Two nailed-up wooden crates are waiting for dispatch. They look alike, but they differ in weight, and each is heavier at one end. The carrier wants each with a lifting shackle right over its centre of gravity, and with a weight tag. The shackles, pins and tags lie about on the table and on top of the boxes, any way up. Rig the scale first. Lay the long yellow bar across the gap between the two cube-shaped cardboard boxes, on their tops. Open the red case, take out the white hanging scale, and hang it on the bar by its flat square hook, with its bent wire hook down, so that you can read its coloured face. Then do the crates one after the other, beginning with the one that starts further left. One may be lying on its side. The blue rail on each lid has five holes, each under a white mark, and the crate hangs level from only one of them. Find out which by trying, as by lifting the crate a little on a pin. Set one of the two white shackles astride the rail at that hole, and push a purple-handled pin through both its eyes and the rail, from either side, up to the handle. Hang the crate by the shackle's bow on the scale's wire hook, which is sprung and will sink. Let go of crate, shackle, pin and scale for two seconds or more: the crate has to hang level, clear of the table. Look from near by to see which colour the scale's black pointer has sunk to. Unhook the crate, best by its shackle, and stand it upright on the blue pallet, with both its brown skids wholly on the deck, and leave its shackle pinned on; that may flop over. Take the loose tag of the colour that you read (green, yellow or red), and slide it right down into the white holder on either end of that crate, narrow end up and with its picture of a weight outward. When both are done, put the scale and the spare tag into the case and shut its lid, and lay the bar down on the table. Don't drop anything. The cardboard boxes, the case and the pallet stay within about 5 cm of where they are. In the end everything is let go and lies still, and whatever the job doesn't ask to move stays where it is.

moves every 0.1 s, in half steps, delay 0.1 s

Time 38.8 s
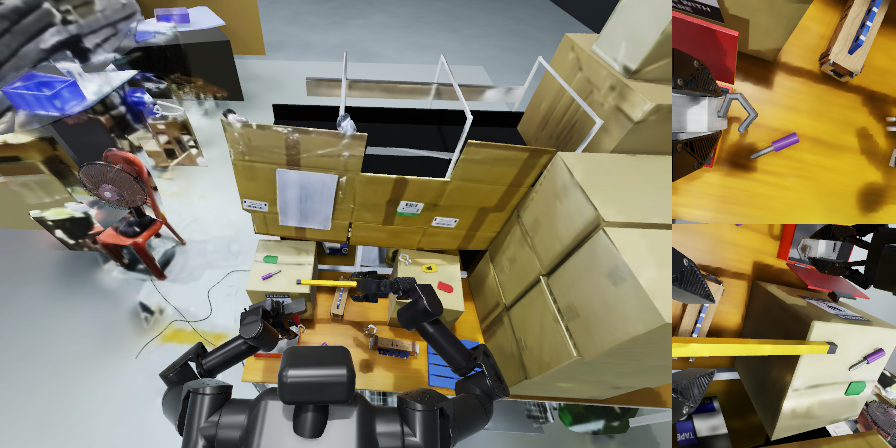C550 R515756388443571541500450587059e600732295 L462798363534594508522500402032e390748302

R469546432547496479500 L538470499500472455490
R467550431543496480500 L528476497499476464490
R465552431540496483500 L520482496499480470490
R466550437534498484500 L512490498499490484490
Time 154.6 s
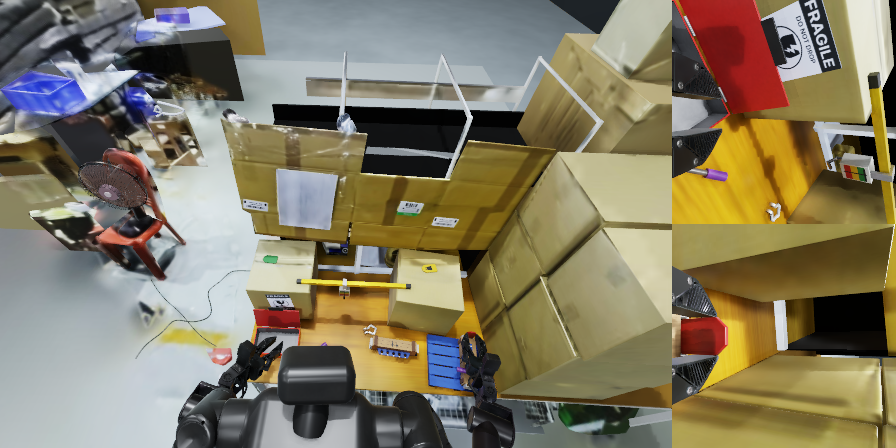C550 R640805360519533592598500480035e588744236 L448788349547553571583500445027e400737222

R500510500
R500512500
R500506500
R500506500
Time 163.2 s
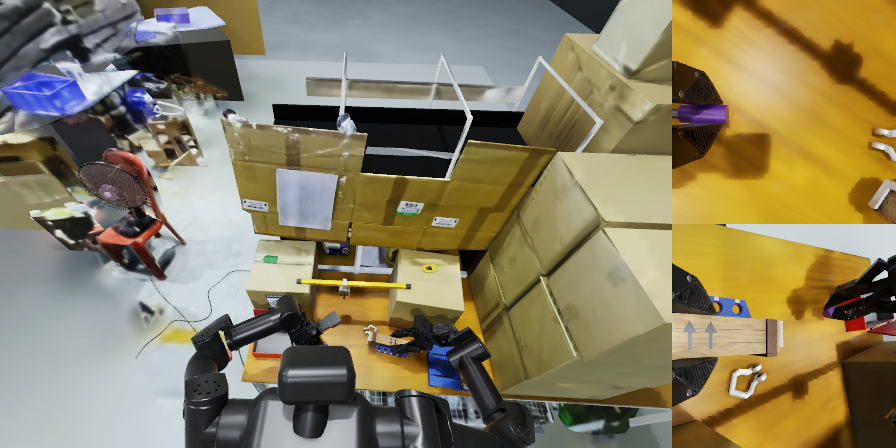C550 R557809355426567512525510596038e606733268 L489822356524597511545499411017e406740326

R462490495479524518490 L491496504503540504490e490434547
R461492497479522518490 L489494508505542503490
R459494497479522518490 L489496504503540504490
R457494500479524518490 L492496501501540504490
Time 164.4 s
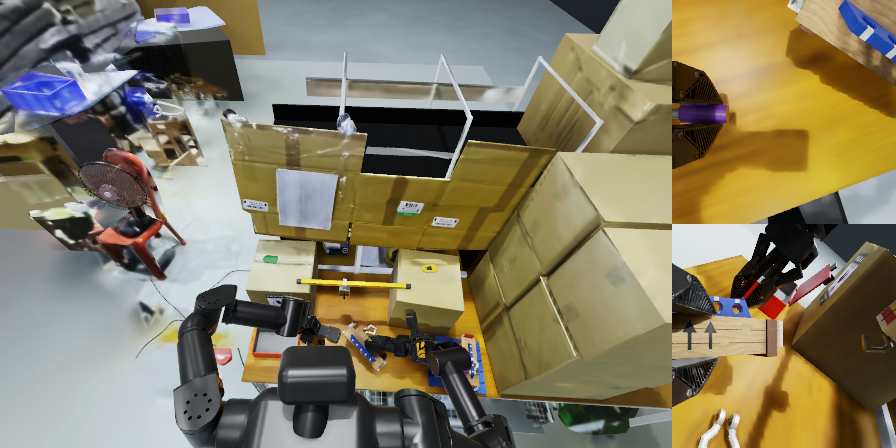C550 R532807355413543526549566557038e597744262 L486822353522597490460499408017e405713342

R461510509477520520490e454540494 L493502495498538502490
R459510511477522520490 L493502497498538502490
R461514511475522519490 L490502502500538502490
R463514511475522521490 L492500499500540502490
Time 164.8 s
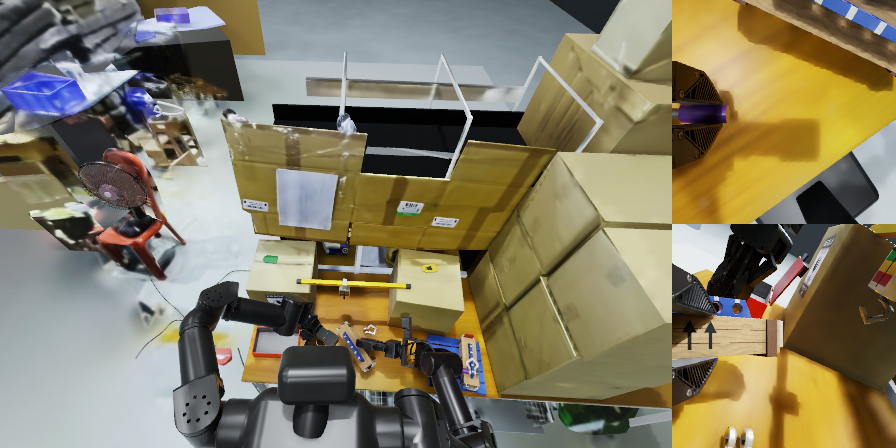C550 R523810356412536532546581536038e588751261 L485822351517597483436498423017e407710343

R468518512477520518490 L490500500500540502490
R470522512479518518490 L492500499500538502490
R481522509488512510490 L492502499498538500490
R492522503494506503490 L491502497498538500490e513506502
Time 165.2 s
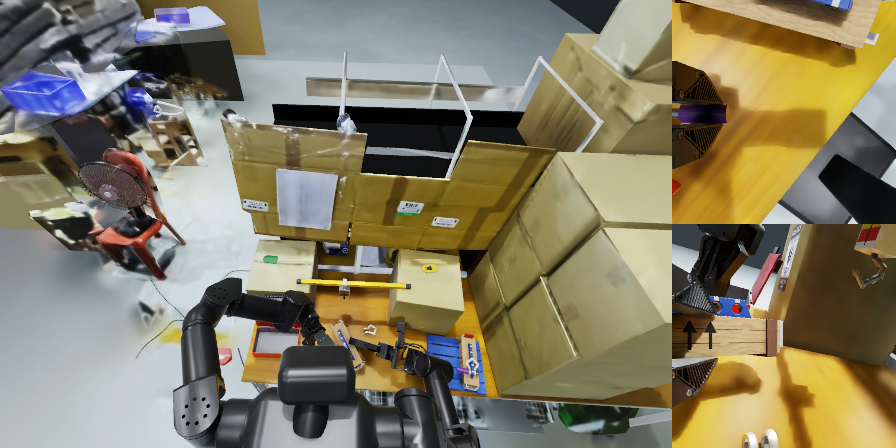C550 R517814358413531538539590518038e581756262 L484822350512597478417498445017e410707345

R500522502 L489502498500538500490e513508502
R500522502 L494502491498538498490
R498512502 L492504491498540500490
R498504502 L491504496500538500490
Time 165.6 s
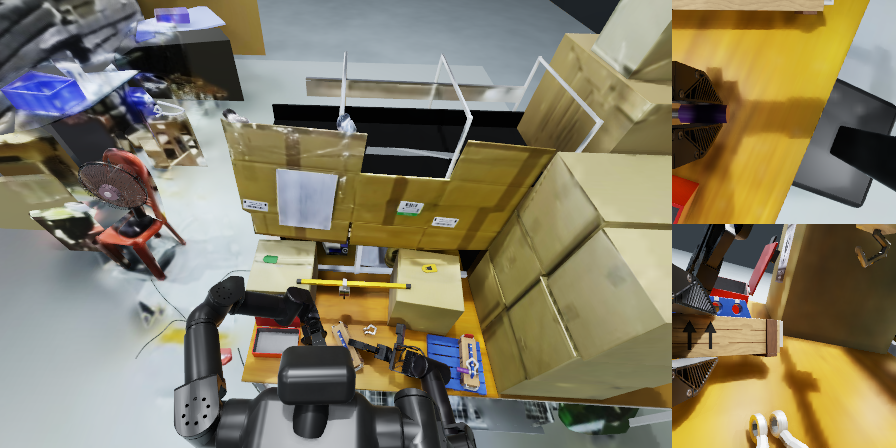C550 R517818358413531539539591515038e579758262 L482822348506597475404498471017e413708345

L493502497500538498490
L493502497500538498490
L494514499502532498490e518518499
L496524499502524498490e515528495
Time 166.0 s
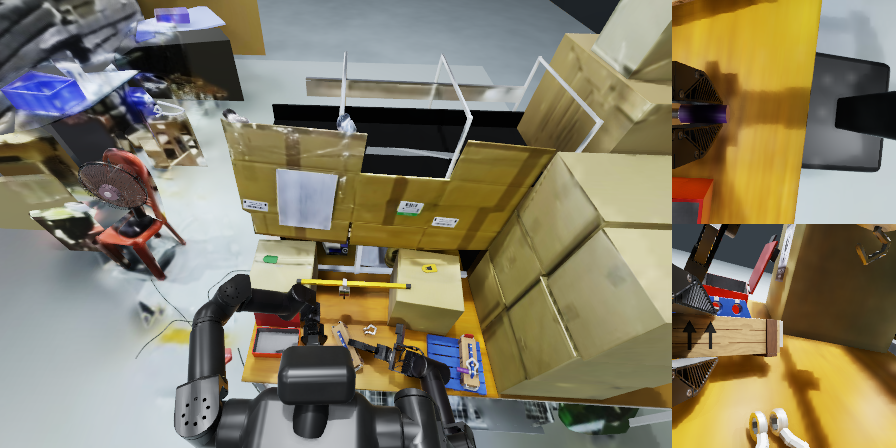C550 R516819358413531539539591515038e579758263 L481822347500596474400500498017e417708346

L499530494498510500490
L503528495
L504516497
L500508498
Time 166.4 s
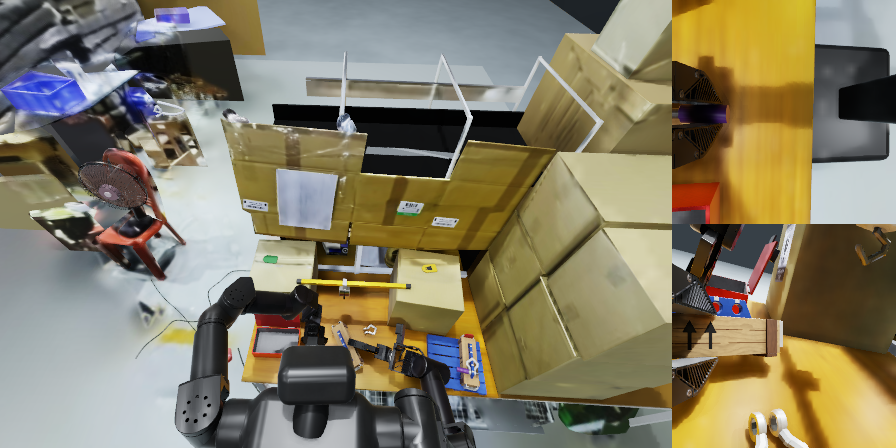C550 R516818358413531539539591515038e579758263 L481827347499596474400500505017e420712346

R500500500500500502514 L500504498500500500516
R500500500500500502510 L500502500500500500516
R500500498500500500509 L500502498500500500514
L502502498500500500506
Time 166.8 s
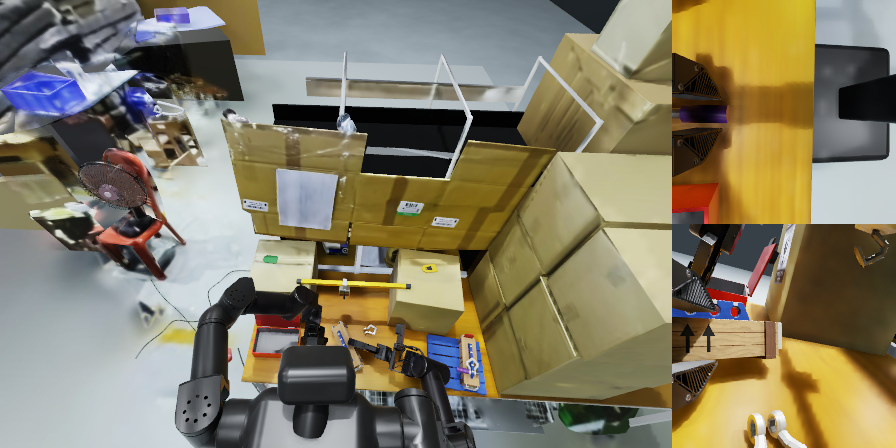C550 R516818358413530539538591516045e578758263 L481827346499596474400500505028e420712346

hold
hold
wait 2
R509502496 L500486502
R517504493 L501468504
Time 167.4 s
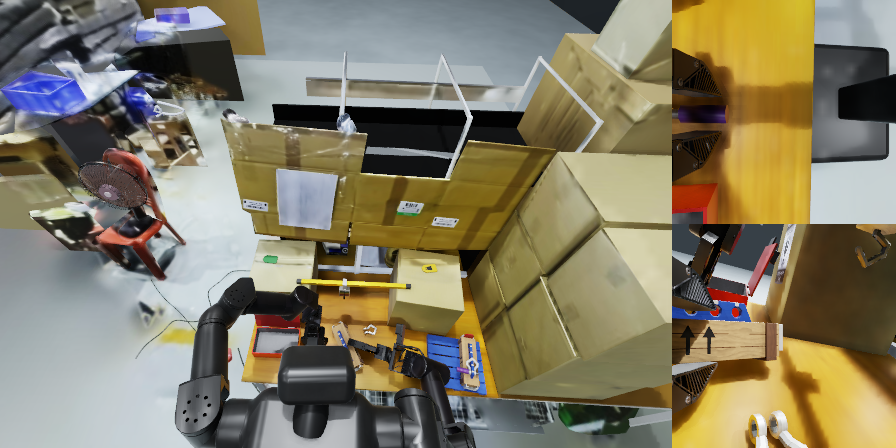C550 R516818358413530539538591516047e579758262 L481827346499596473400500505031e419712346

R525504489 L500442510
R525504489 L499428514e465472500
R517504493 L501446514e473482499
R519502492 L501476508
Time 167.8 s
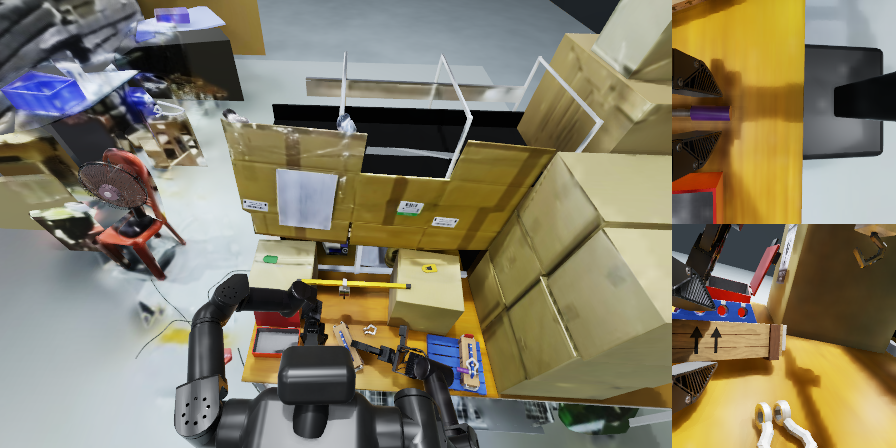C550 R520818357413530539538591516047e580757261 L481817347498596473400500506031e416708346

R523500490 L498494502
R530490488 L499498504
R530480488 L499498504
R526470489 L499498504
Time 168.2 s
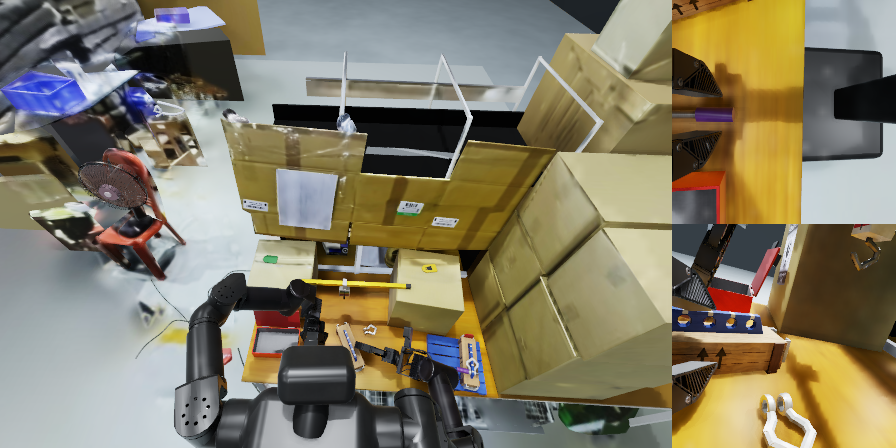C550 R524817355413530539538591516047e583755260 L481815347499596473400500505031e415707346

R519466491 L499498504
R513470494 L499498504
R511476494 L499498504
R509482494
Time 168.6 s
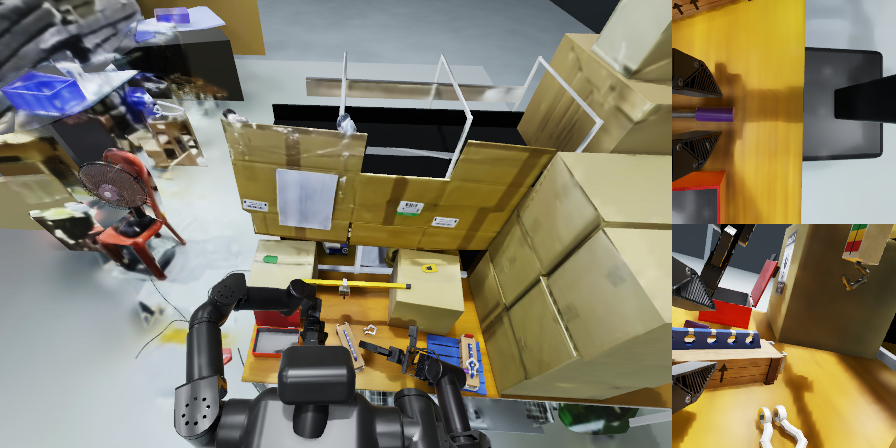C550 R527810354413530539538591516047e585753257 L481815347499596473400500505031e415707346

R509486496
R508490497
R508490497
R506492497
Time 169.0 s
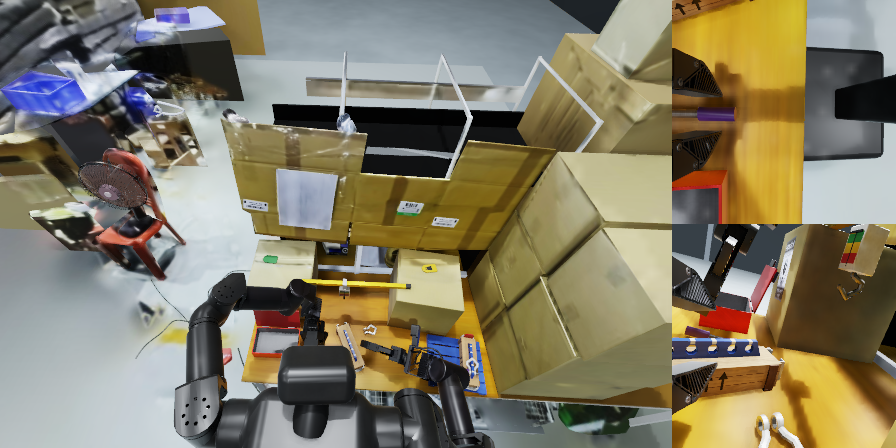C550 R528807353413530539538591516047e587752256 L481815347499596473400500505031e415707346

R506492497
R506492497
R506494497
R504498497
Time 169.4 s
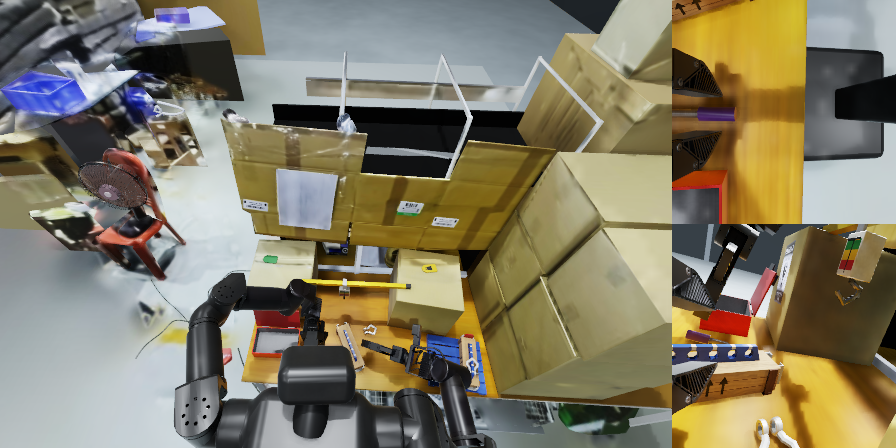C550 R529805353413530539538591516047e587751255 L481815347499596473400500505031e415707346

hold
hold
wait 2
R499488494485504495512 L502502498501476492505
R496474491472508491512 L501502494499452484505
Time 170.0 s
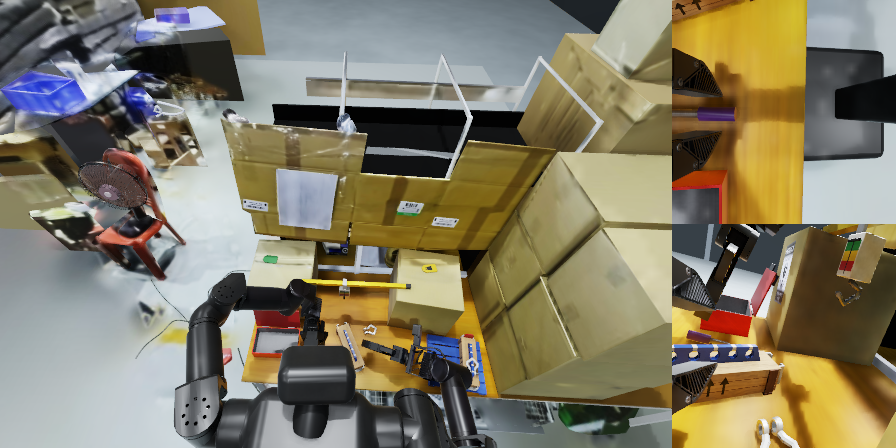C550 R529805352413532539539591513048e587752255 L481815348500597474400501502032e413707345

R495462493472508491510 L496504489497444482500
R497468496474508491500 L495504485497444482500
R498468502474508491500e512494508 L499504484499444482500e413528449
R498474502474510489500e538476505 L497504484499444482500e416532442
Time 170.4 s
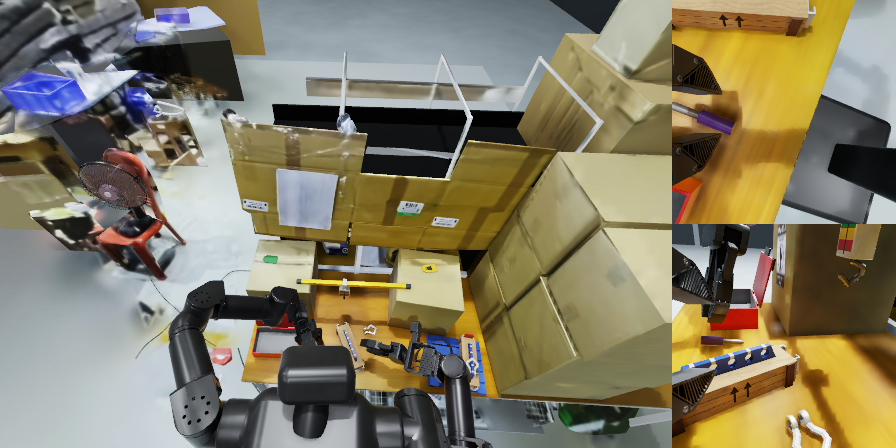C550 R528799350418546535546588491058e584753255 L482815348522595479408513464036e398709339

R501488494468508481500 L499504482498442480500
R494488489464506482500 L498506480498444480500
R497488494461508477500 L498506480498444480500
R498488498458510471500 L496506480496444480500
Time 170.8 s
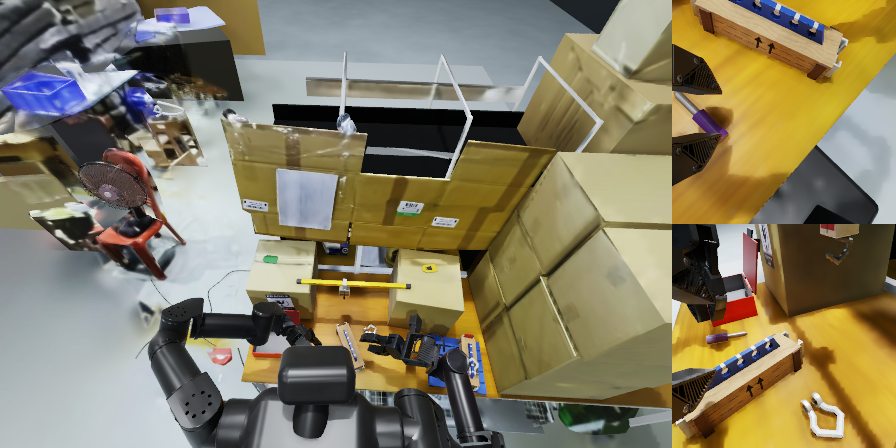C550 R528795350427563528554577467059e592748257 L482815347541591493433526431036e384714328

R499490504459512465500 L496506480496444480500
R500496512462512460500 L497506482498446480500
R502502524472516458500 L498506480498446480500e468540437
R504508532478518457500e498498580 L498508480498444480500e476544435
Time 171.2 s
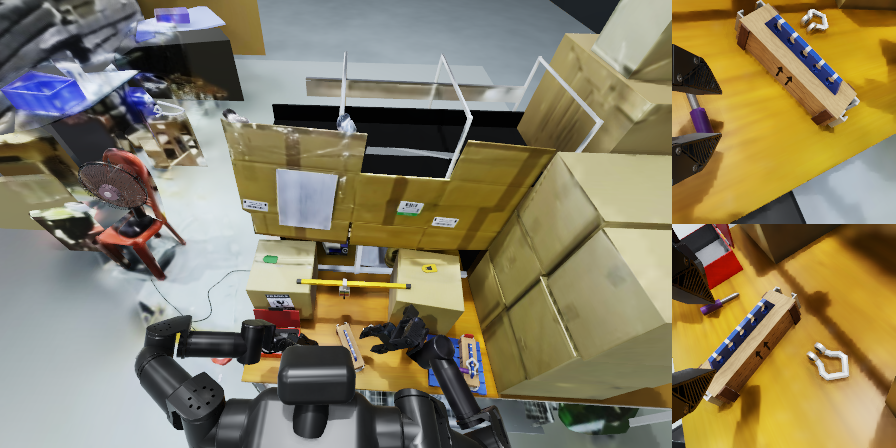C550 R531796350451586512566546441059e596745266 L482815347554583513470534411036e376719318

R502516536484520458500e492500579 L497510474496444478500
R513524540492522455500 L497510474496446480500
R508530543496526458500 L496510478496446480500
R510536543500528457500e512446614 L500510478496446478500
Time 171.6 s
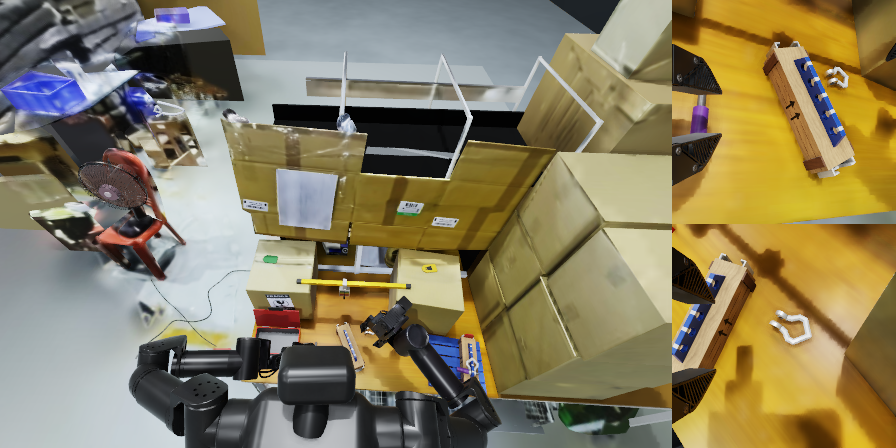C550 R534801357482598507564518425059e594745282 L481815347555575537513536408036e373727307

R523540547504530457500 L500510478496446478500
R530544552506530456500 L500510480498446478500
R526548554507534460500e452452627 L502510479498446478500e518558440
R527546560511534459500 L502514477496446478500e525560437
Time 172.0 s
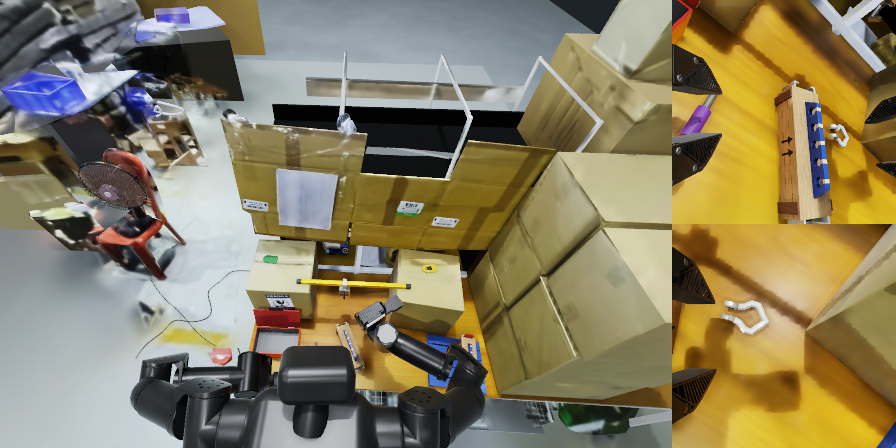C550 R539810365512599509547502412059e591737303 L480815346548565559553532421036e374735298

R526538556510530466500 L504514475494446477500
R520534545509526474500 L504514475494446477500
R513518528505514485500 L503512481496446476500
R502506510501504496500 L505512481496446476500
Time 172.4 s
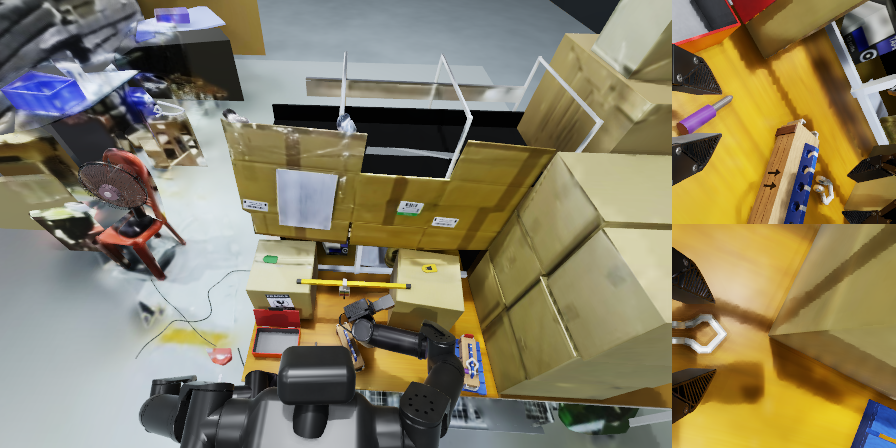C550 R543818374534594510528500404059e579733319 L480816345531559574584520449036e380746288

R501498506e498476521 L503510483496448478500
R501498504e498470525 L505508483496450478500e562552428
R502492510 L505508485496458480500e559542430
R499494508 L503510481495462485500
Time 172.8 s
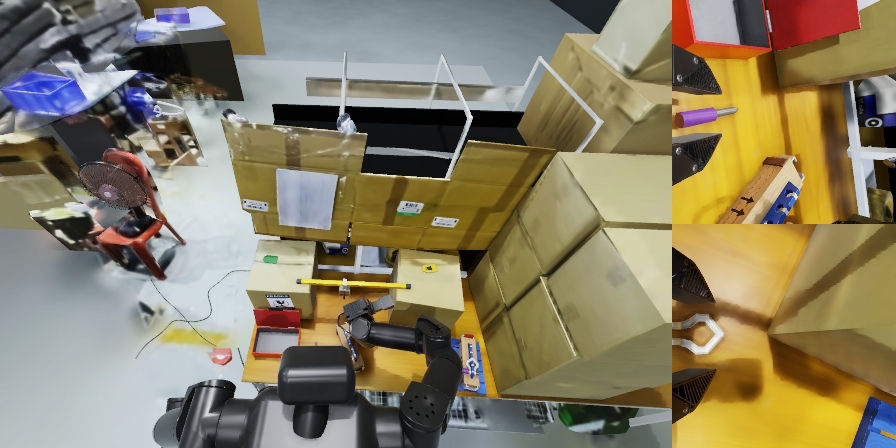C550 R544819375535593509526499404059e578730322 L479816345512556582598506482036e390755278

R499498504 L504508487497480492500
R498498502e496488511 L507504493497494496500
R498498502e496488511
R497494507
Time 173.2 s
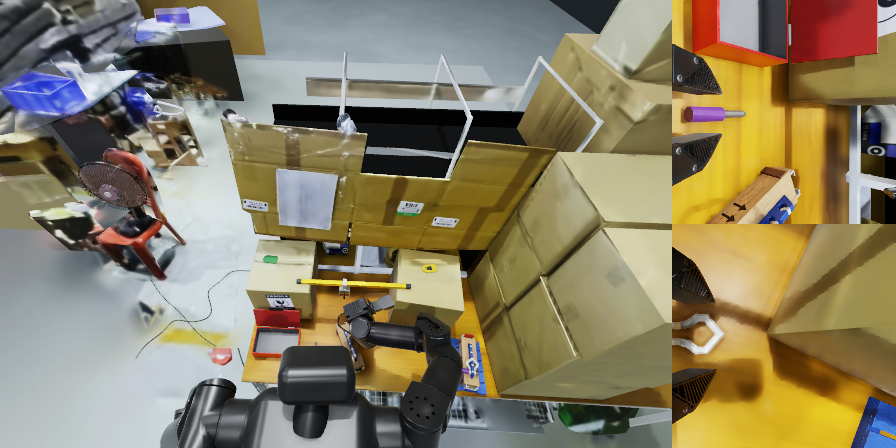C550 R544819374535593509526499404059e577729323 L480817343504557582600501494036e396759272

R497496507 L501500496
R499498504 L501500496
hold
hold
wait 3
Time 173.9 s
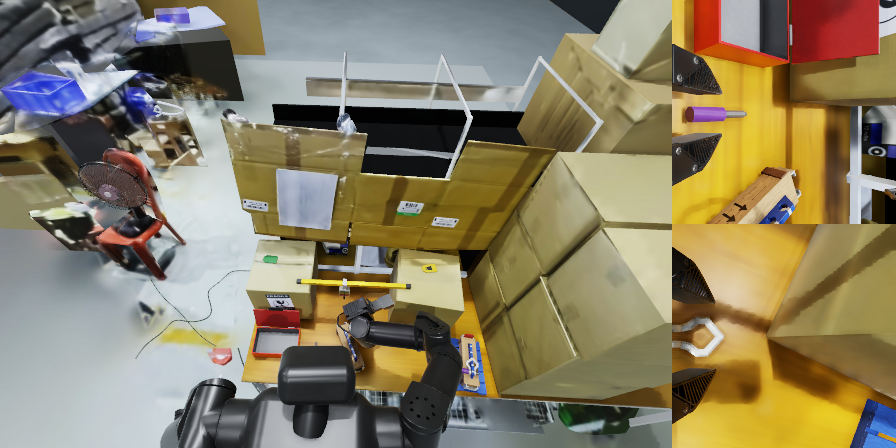C550 R544818375535593509527500404059e577729324 L480818343504557582600500495036e396759272

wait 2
R500520500502502498500 L501516504
R504540497502504498500 L501534506
R505546493 L499536508
R507538493e489502504 L499528508e516508485
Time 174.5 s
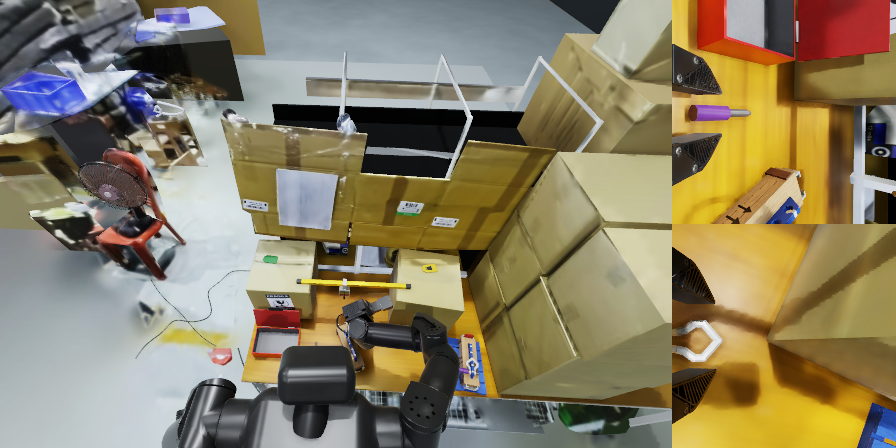C550 R544823376536593510526501403059e575730324 L480821343504557582600500495036e398759271

R504528497e489496508 L500522510e516506485
R505522503 L499526506
R505514503 L499516504
R501508496 L499506504
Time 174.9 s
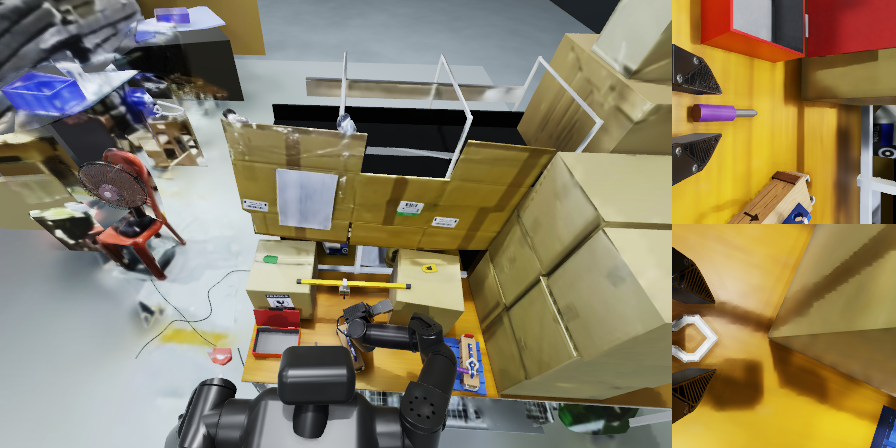C550 R545828376536593510525501403059e573731324 L480825345504558582600500495036e400760270

R500502498498500500460 L500500502502498500464
R498502498498500500460 L500500502502498500464
R500502500500502500460 L500502500500500500474
R500500498500500500460 L498504500500500500485
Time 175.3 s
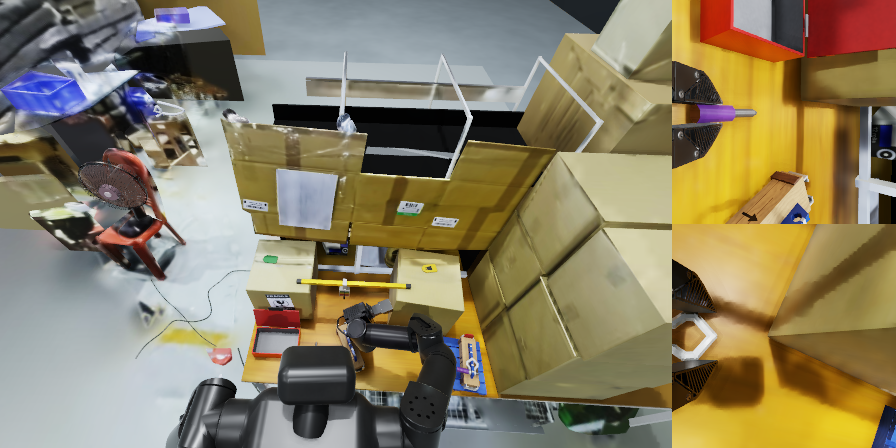C550 R545829375536593509525500403043e573731324 L481825345504557582600500496016e401761269

R500500498500500500460 L498504500500500500485
R500502498500500500460 L498502500500500502485
R502476498 L498478500
R502452498 L498454500
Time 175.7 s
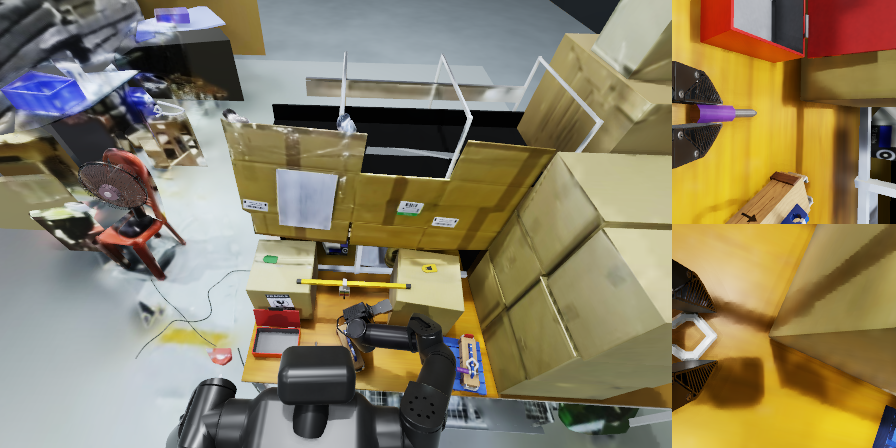C550 R545828375536593509525500403043e573731324 L480825345503557582600500496016e400761269

R501460504 L500462502
R501484504e506482509 L499486504
Re501490506 L496500503
L497500505
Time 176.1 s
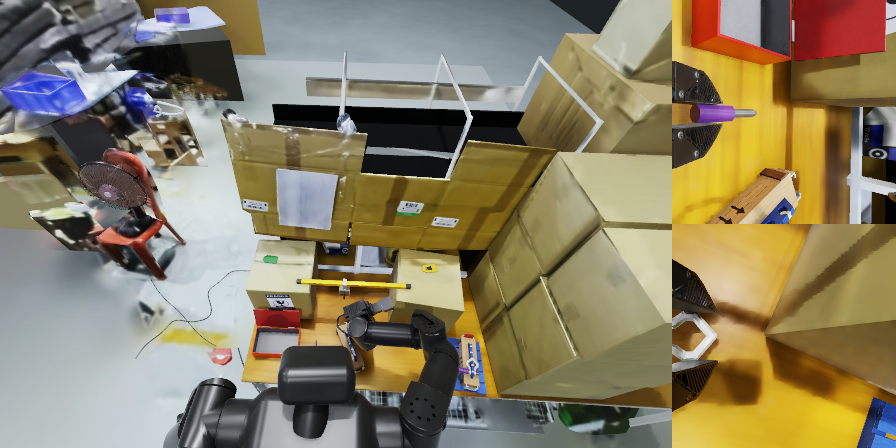C550 R545823375536593509524500403043e575727325 L481820345503557582600500496016e398760270

L499500504
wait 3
R490486500509480496490 L505496505502522498490
R479472498519458492490 L510492508504544497490
R475470488521450490490 L499490514506552499490
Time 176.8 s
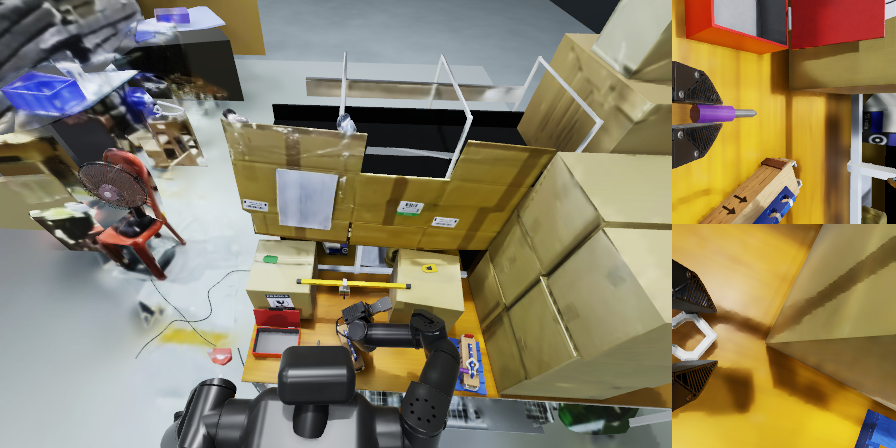C550 R543820376536591518534505406043e576726326 L483819345513557581599498485016e395758272

R479470487523450490490 L501490516506552499490
R477470488523450490490 L501490516506550501490
R479472485523450490490e506464513 L503490516506550499490e448452528
R477472488525452489490e502468514 L503488518508550499490e456454526
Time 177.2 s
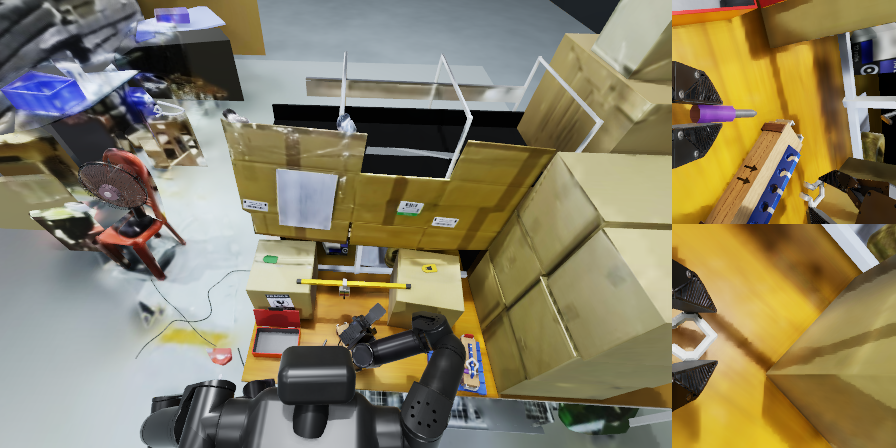C550 R537814375530584546566517426043e580721326 L485818347544553572586497450016e381748280

R476470490525450489490 L499490518508550499490
R477474486525452489490 L502490520506550499490
R477474486526454489490 L500490522508550499490
R475478484528454489490 L500488522508546499490
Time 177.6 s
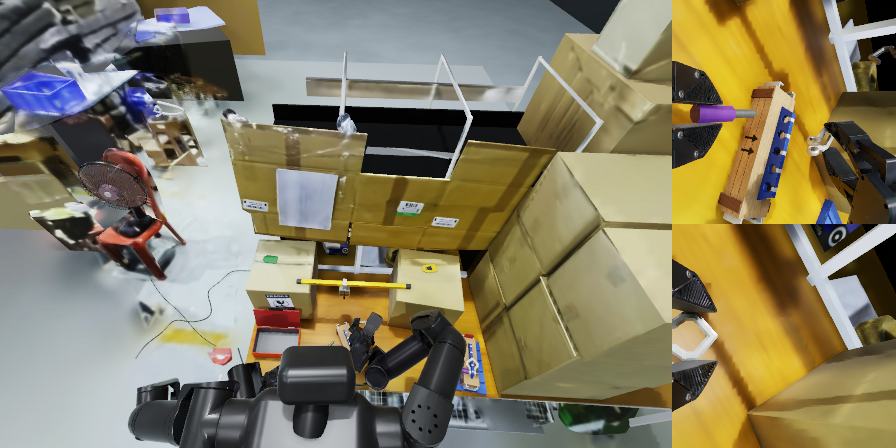C550 R530807373514570570588524458043e580717328 L488816348569550552561497421017e375741286

R473480487531454490490e516512485 L500492520506542499490
R475482488532458488490e526524475 L501490518506536499490
R483488485532464488490 L501492518506530499490
R475492484534464488490 L502496512504516499490e507506505
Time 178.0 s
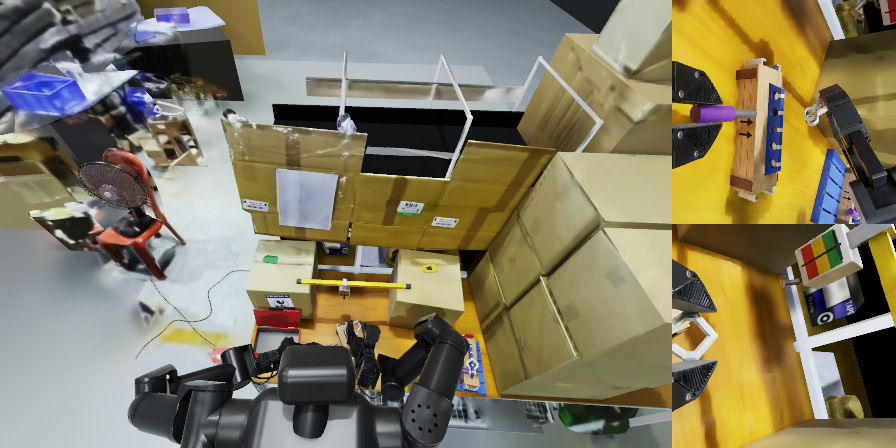C550 R522800371491551586597524495043e582719326 L488814350583547531536499407017e374738291

R473496485538466485490 L500498510e503506495
R471504485540470483490e518554454
R473510487540474483490e523558445 L499504494
R490518492532486484490 L499502496
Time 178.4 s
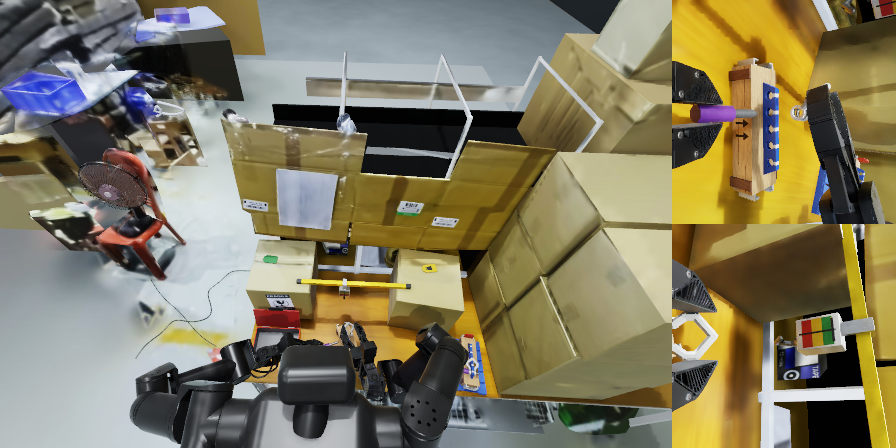C550 R514798368472527592596512526043e582727321 L489813352584546528532501405017e374738292

R489520494526490485490 L499502496
R493512495513494492490e506526475
R500508498e515512479
R508502501
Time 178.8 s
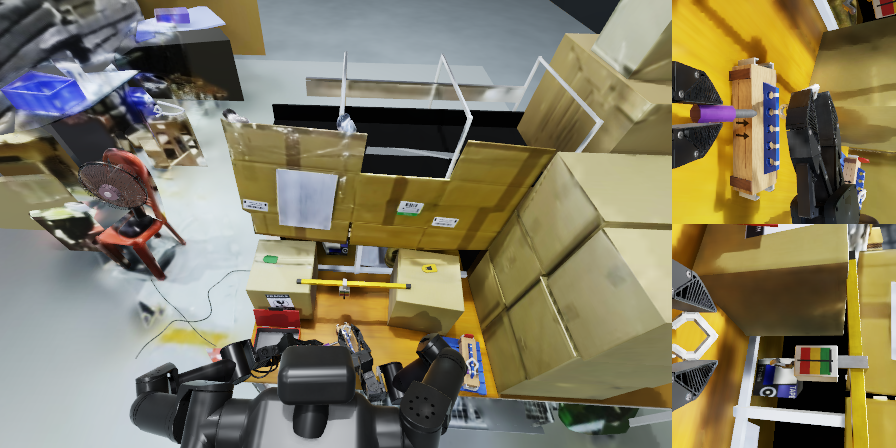C550 R512800367466516593594500534043e583733316 L489813352584546528532500405017e374738292

hold
hold
R504502501
R504502501
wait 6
R500504500 L505502503
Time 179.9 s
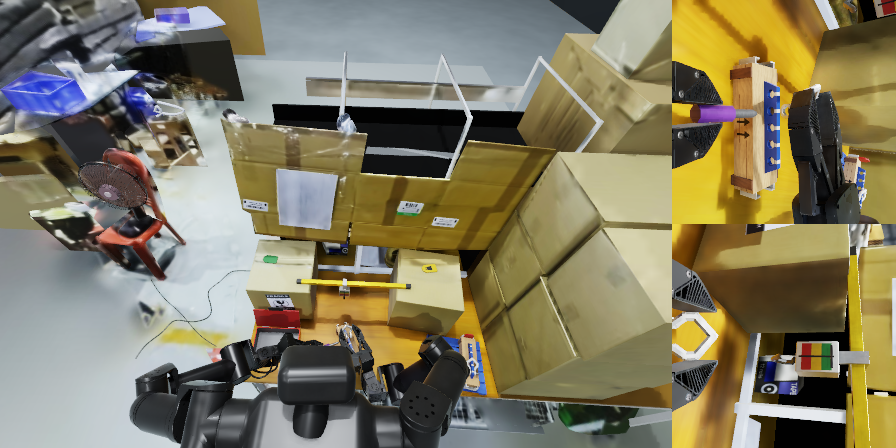C550 R512800367467516593594500533043e584734315 L489814351584547528532500405017e374738292

R498506500 L511504506
R496508499 L516504507
R492506499500498500490e512512477 L516502509502498500490
R494504499e516510475 L516502509
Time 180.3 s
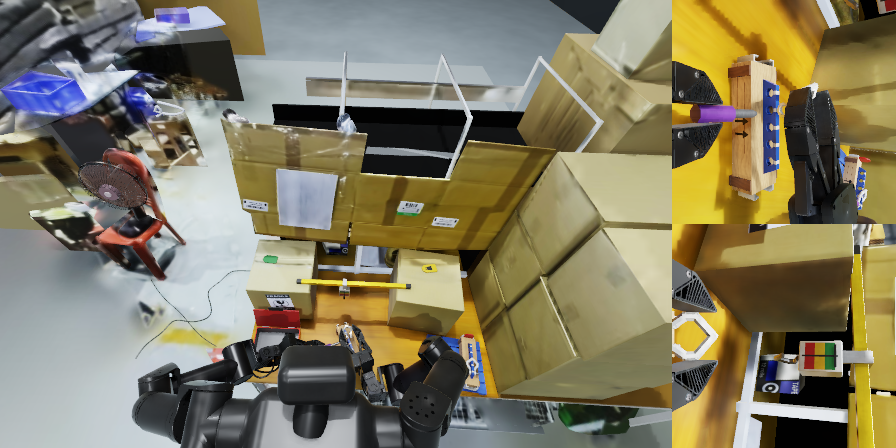C550 R512801367467516593594499534043e584734314 L490814352584547528532500405017e375739292

R504502499 L516504509
R500508498 L514504510
R498514498 L510502510500498500490
R498518498 L510502508
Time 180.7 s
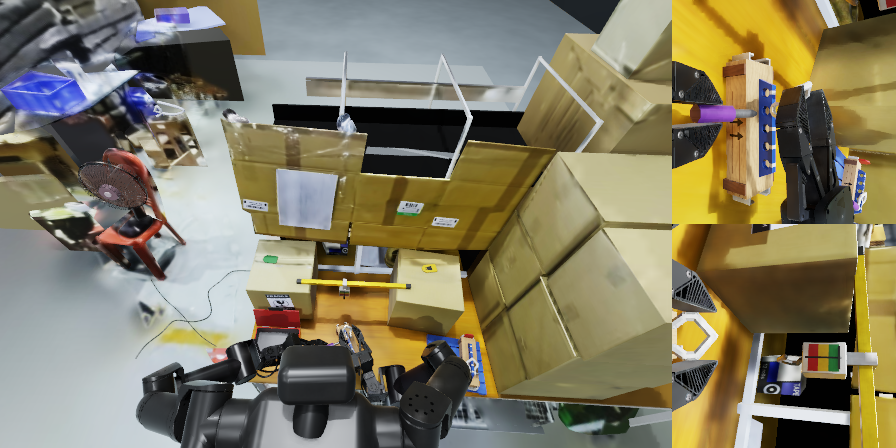C550 R512803367467516593594499534043e586736311 L493815353584547529532500405016e377741293

R498512498e503514481 L505500507
R498508498e505512481 L503500506
R502510500 L501500504
R500512498 L501500504
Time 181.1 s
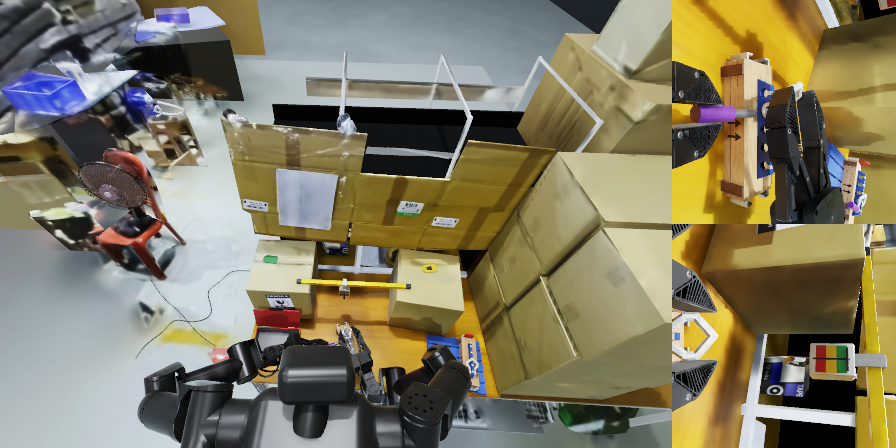C550 R512805367467516593594499534043e586738308 L494815353584547529533500405016e378742293

R498510498 L501500504
R498510498 L501500504
R496506501 L501500504
R496502501
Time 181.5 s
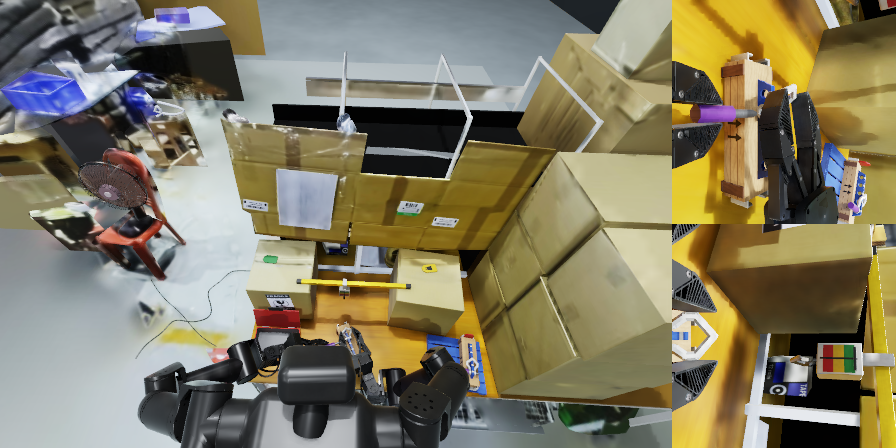C550 R512807367467516593594499534043e585740308 L494815353584547529533500406016e378742294

hold
hold
hold
hold
hold
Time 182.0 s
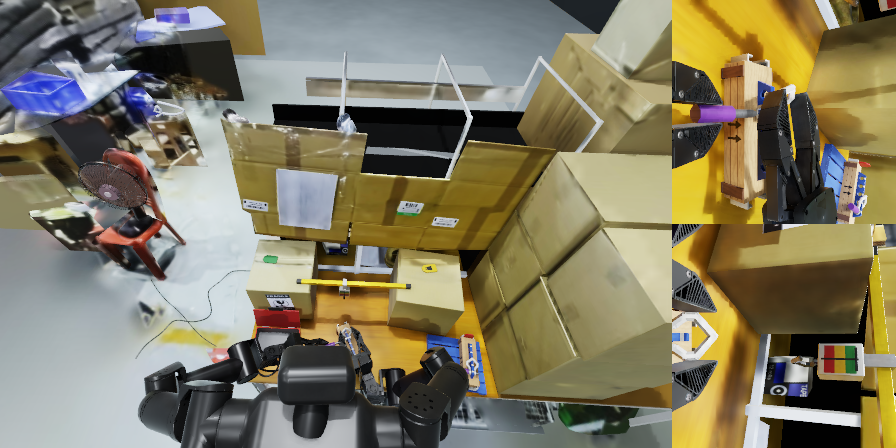C550 R512807367467516593594499534043e584740308 L494815354583547529533500406016e378742294

hold
R500502502 L502498502
R501506504500500502490 L503496504
R502506502 L507496503
R502504500 L511498502
L511496502
